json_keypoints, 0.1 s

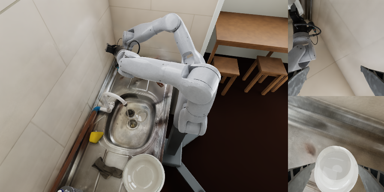R 516 -348 105, 28 5 -96, 30 -95 4, 63. L 450 -109 460, 52 -79 -32, 80 33 50, 82. Camera 156 585 1024, 12 -57 -81, -98 -19 0
{"right": {"points": [482.2, -353.5, 219.9, 503.3, -308.6, 103.1, 528.1, -387.5, 106.6]}, "left": {"points": [387.3, -13.9, 497.7, 490.7, -92.4, 485.3, 408.7, -125.7, 434.1]}}

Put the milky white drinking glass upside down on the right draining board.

{"right": {"points": [481.5, -353.4, 214.3, 507.7, -324.8, 98.2, 522.1, -370.5, 100.1]}, "left": {"points": [387.4, -13.9, 497.9, 490.7, -92.5, 485.3, 408.6, -125.7, 434.1]}}
